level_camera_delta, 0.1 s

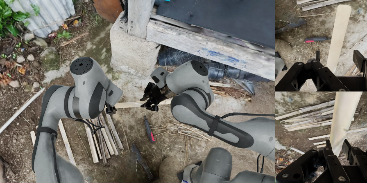R 25 852 321, -53 85 -5, 9 0 -100, 26. L -108 814 303, 14 99 3, -20 0 98, 60. Camera 1271, 0 91 41, 100 0 0

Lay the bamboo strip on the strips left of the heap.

R498500500501497500474 L540531505499510499499
